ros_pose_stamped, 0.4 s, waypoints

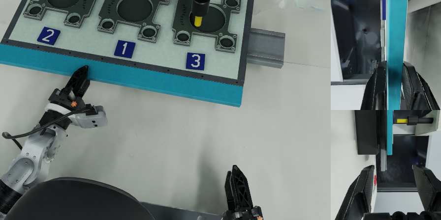R 210 -150 114, 94 33 -1, 1 0 100, 46. L 357 180 113, 99 -16 -3, -3 0 -100, 14. Camera 70 -55 682, 39 9 -92, 21 -98 0
right_pose: {position: {x: 0.2103, y: -0.1500, z: 0.1141}, orientation: {x: 0.410, y: 0.580, z: 0.575, w: 0.406}}
right_gripper: {position: 0.0455}
left_pose: {position: {x: 0.3574, y: 0.1797, z: 0.1129}, orientation: {x: -0.465, y: 0.545, z: -0.533, w: 0.450}}
left_gripper: {position: 0.0141}

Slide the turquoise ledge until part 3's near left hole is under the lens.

right_pose: {position: {x: 0.2104, y: -0.1502, z: 0.1147}, orientation: {x: 0.411, y: 0.579, z: 0.574, w: 0.409}}
right_gripper: {position: 0.0458}
left_pose: {position: {x: 0.3739, y: 0.1602, z: 0.1147}, orientation: {x: -0.457, y: 0.546, z: -0.540, w: 0.449}}
left_gripper: {position: 0.0028}
